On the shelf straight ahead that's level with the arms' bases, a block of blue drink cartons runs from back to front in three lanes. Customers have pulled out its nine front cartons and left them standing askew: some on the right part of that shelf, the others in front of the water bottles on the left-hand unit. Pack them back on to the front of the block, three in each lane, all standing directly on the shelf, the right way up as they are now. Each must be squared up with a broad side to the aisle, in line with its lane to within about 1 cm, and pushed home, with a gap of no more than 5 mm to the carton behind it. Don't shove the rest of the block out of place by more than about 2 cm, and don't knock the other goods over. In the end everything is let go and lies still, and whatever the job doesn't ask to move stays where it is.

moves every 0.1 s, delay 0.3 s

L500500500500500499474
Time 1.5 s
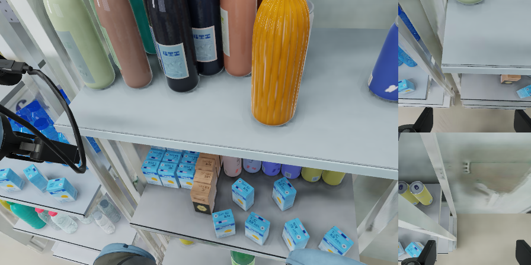C549 R606588304513587547597499474088 L431585320510588547597502476087

L500500500499500497474
L500499500499500498476
L500499500500500499494
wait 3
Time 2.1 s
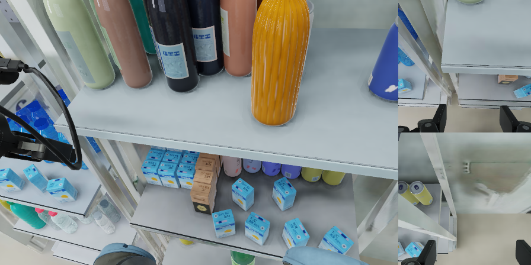C549 R606588304513587547597499474088 L431585320512588546597500476061

L499505501
L496519501499500500500
L493541502
L491562501498500500500
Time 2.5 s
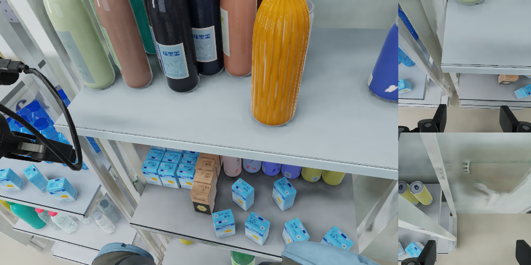C549 R606588304513587547597499474088 L431585320511588547597500476061

L491580502498500500500
L493592501497500500500
L496599501497500500500
L500600499497500501500
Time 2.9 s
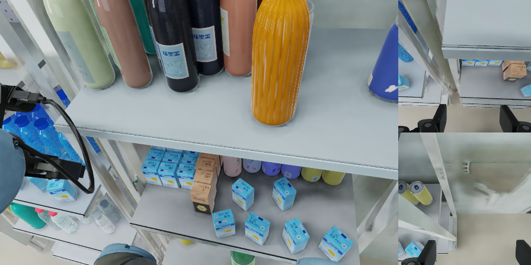C549 R606588304513587547597499474088 L428605320511589545597500476061

L503595498
L505584497498500501500
L505566497
L504543498
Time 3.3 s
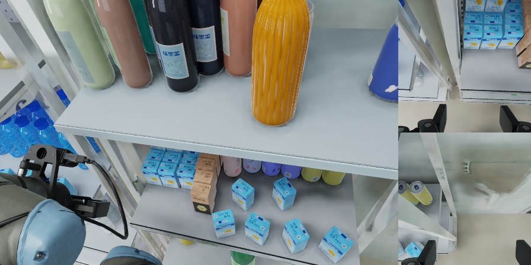C549 R606588304513587547597499474088 L427636321511590542597500476061

L502520499
L500506500
hold
hold
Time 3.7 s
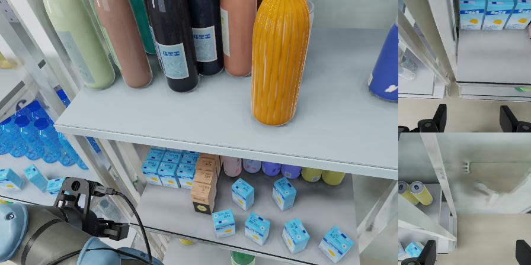C549 R606588304513587547597499474088 L429658320510590541597500476061

hold
L502501499
L508501499499501500500
L517501499498503500500
L526502500498505500500
L532503499499505500500
L538503497499506500500
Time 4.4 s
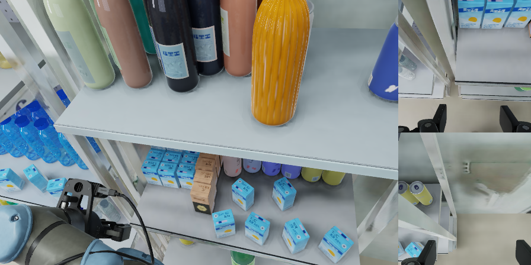C549 R606588304513587547597499474088 L431658320511591540597500475061

L541502494499506501500
L544502492499507501500
L545501490501506500500
L545501488501506499500
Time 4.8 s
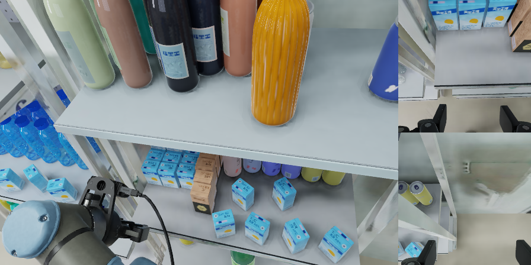C549 R606588304513587547597499474088 L442659319513591539595500469061

L542500486502506499500
L537500486501506499500
L531499486502505499500
L524499489501503499500
